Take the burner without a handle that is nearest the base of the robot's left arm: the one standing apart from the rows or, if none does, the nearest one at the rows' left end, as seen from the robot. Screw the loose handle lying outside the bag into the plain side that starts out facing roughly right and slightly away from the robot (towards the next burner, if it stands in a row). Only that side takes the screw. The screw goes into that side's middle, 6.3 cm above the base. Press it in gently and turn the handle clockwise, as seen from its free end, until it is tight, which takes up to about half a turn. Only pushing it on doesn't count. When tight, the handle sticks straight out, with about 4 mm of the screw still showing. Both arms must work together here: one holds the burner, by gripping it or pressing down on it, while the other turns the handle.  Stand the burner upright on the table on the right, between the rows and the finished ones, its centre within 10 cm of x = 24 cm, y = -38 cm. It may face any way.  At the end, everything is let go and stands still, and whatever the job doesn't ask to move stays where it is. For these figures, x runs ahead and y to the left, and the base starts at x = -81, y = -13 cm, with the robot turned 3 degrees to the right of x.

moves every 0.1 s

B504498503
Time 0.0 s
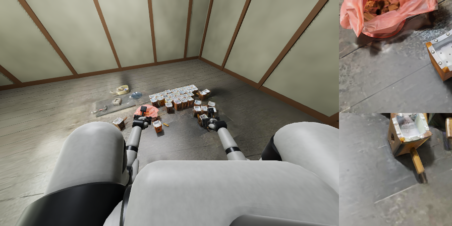C546 R585659380512568572598480503090e575602265 L445655383488566574598519499089e455602265

R503500499 B509495509
R503500500 B513493513
R503499500 B515491514
R503500500 B516490515
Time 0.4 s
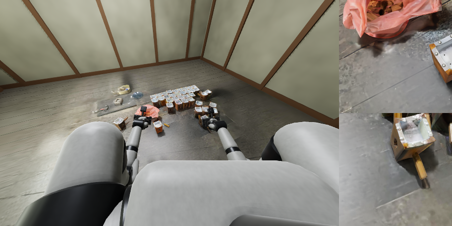C546 R585659380512568572598480503090e575602264 L445655383488566574598519499089e455602265

R503500500 B516490515
R502500499 B516490515
R502499500 B516490515
R503500500 B516490515
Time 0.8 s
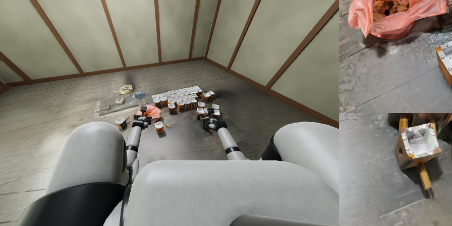C546 R585659380512568572598480503090e575602264 L445655383488566574598519499089e455602265

R503500500 B516490515
R503500499 B516490515
R502500499 B516490515
R502500500 B516490515
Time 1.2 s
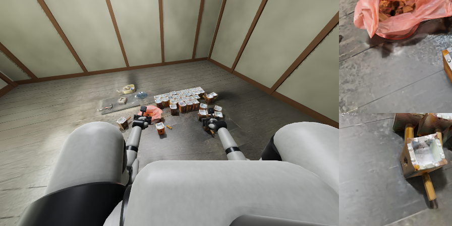C546 R585659380512568572598480503090e575602264 L445655383488566574598519499089e455602265

R502499500 B516489514
R503500500 B516489514
R503500500 B516489515
R503500500 B516490515
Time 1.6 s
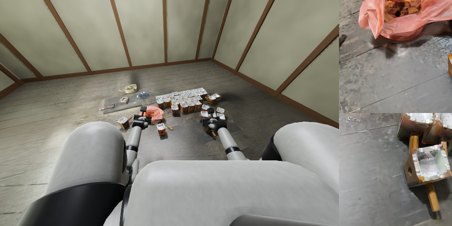C546 R585659380512568572598480503090e575602264 L445655383488566574598519499089e455602265

R502500500 B516490515
R502499500 B516490515
R503499500 B516490515
R503500500 B516490515
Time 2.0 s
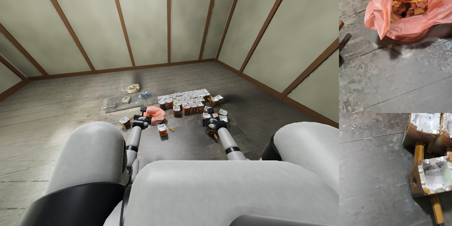C546 R585659380512568572598480503090e575602264 L445655383488566574598519499089e455602265

R502500500 B516490515
R502499500 B516490515
R503499500 B516490515
R503500500 B516489515
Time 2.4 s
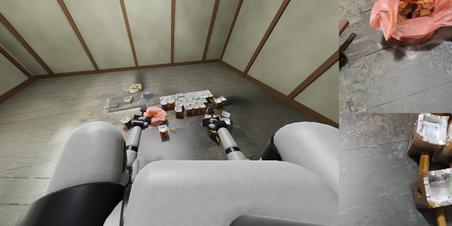C546 R585659380512568572598480503090e575602264 L445655383488566574598519499089e455602265

R503500500 B516489514
R502499500 B516489514
R502499500 B516490514
R503500500 B516490515
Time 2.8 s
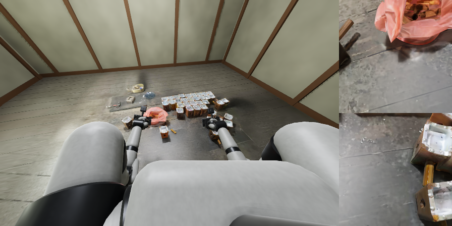C546 R585659380512568572598480503090e575602264 L445655383488566574598519499089e455602265

R503500499 B516490515
R503500500 B516490515
R503500500 B516490515
R502500500 B516490515
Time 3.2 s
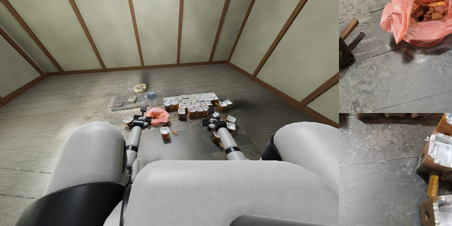C546 R585659380512568572598480503090e575602264 L445655383488566574598519499089e455602265

R502499500 B516490515
R502499500 B516490515
R503500500 B516489515
R503500499 B516489515
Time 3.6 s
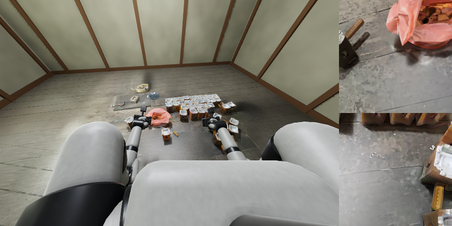C546 R585659380512568572598480503090e575602264 L445655383488566574598519499089e455602265

R503499500 B516489515
R503500500 B516490515
R502500500 B516490515
R502500500 B516490515
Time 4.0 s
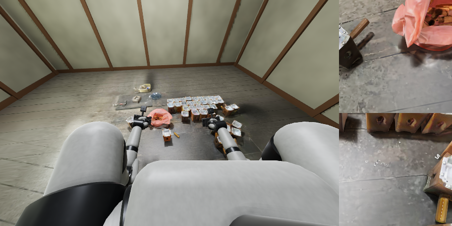C546 R585659380512568572598480503090e575602264 L445655383488566574598519499089e455602265

R503500500 B516490515
R503499500 B516489515
R503499500 B515489514
R503500500 B515489515
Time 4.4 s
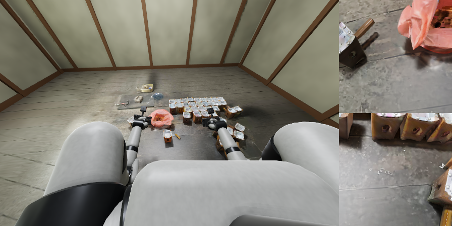C546 R585659380512568572598480503090e575602264 L445655383488566574598519499089e455602265

R502500500 B515490515
B516490515
R503499500 B516490515
R503499500 B516490515
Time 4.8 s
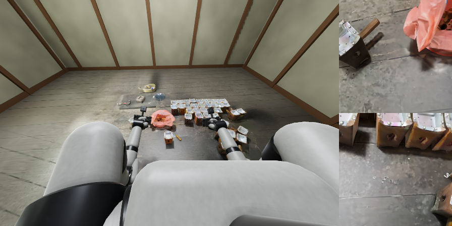C546 R585659380512568572598480503090e575602264 L445655383488566574598519499089e455602265

R502500500 B516490515
R502500499 B516490514
R503499500 B516490514
R503500500 B516489515
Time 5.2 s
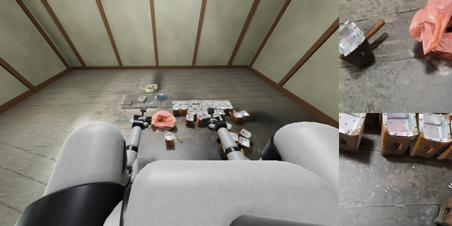C546 R585659380512568572598480503090e575602264 L445655383488566574598519499089e455602265

R503500500 B515489515
R502500499 B515489515
R503500500 B511492510
R503500500 B507495505
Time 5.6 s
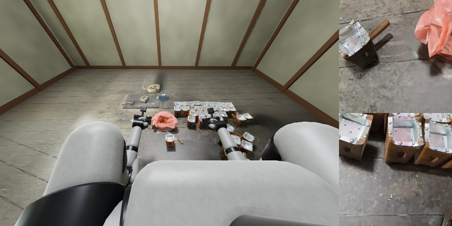C546 R585659380512568572598480503090e575602264 L445655383488566574598519499089e455602265

R502500500
R502499500
R503499500
R503500500
R500505499500499499464 L504503499500503500460
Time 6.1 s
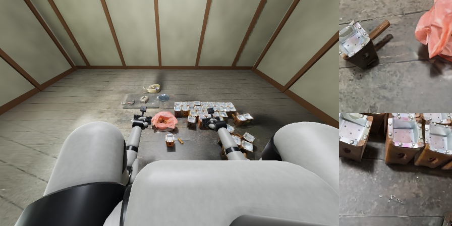C546 R585659380512568572598480503090e575602264 L445655383488566574598519499089e455602265

R497510498500498500464 L507506498499505500460
R492521497500496501479 L516512497498511500465
R487530495500494502500 L518518495497515500486
R485535494500493502500 L518522492496517500500
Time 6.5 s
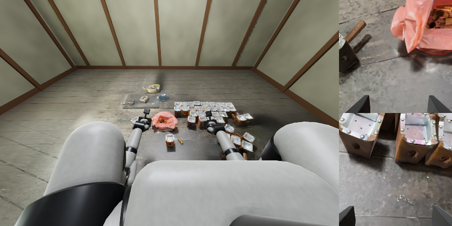C546 R582666379507568573598482507053e574602264 L451660381499568574597517485039e453601264

R484534495501493502500 L518519494497518501500
R490522497500495501500 L511510498499512501500
R490519500500495501500 L511510498498511501500
R488522502502494501500 L516515497498515501500
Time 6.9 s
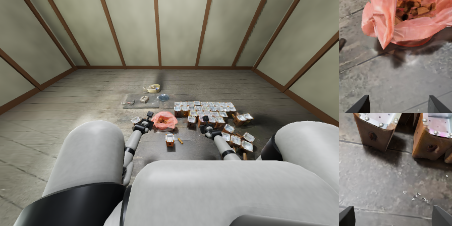C546 R576678377499567574598485515053e572602267 L459667379515570569591517463039e449599265

R490519500501495501500 L513512497498511501500
R489521497500495502500 L511512496498511501500
R487525499501494502500 L517514497498515500500
R490518500500496501500 L512511497498511500500
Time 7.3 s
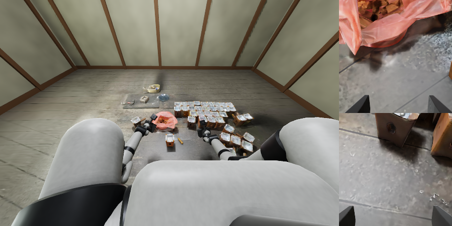C546 R572688375493567574597487521053e569600273 L466673377526572564584515448039e448598268

R488518501500495501500 L511511497498511501500
R486521504503494502500 L518514497498516500500
R492521501501496501500 L512514498499512500500
R490529494499495502500 L511517498498511501500
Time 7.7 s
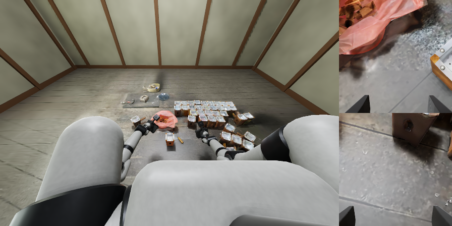C546 R567691375487566574596489526053e566598278 L471673375536574557575513435039e446596269

R487532495500494502500 L517519496497515501500
R491521501502495501500 L513514498499512500500
R485523499501495502500 L510518497499512501500
R487515501501496502500 L505513496498508501500
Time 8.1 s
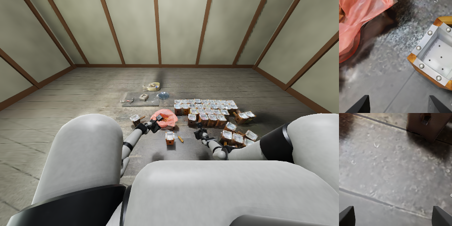C546 R563693374480566573594491533053e562596281 L478672373546576546561511421039e445593272

R487523498500495502500e489522501 L511514498498510500500
R494519497500497501500e492519500 L507510499499508501500
R496516496e493514499 L504506501500505501500
R488519496500496501500 L508512497499509500500
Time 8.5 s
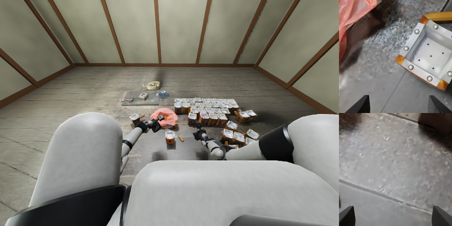C546 R561695373477566572593493536053e560597281 L481671372550577540553509416039e444592274

R490515500502495501500 L508509498499508500500
R490523496501495501500 L512514498499510501500
R494520496500496501500 L507512497499508501500
R496515497 L505507500500505500500
